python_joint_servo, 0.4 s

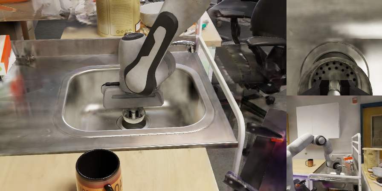R joints -14 51 5 -108 -8 158 97, 593 -94 38, 0 1 -100, -83 -56 0, 14. Camera 95 757 751, 40 -74 -54, -88 -48 0
arm.servo_j([-0.251, 0.890, 0.081, -1.881, -0.139, 2.760, 1.697])
arm.gripper.move(0.014)

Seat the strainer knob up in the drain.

arm.servo_j([-0.239, 1.003, 0.065, -1.803, -0.144, 2.797, 1.701])
arm.gripper.move(0.000)
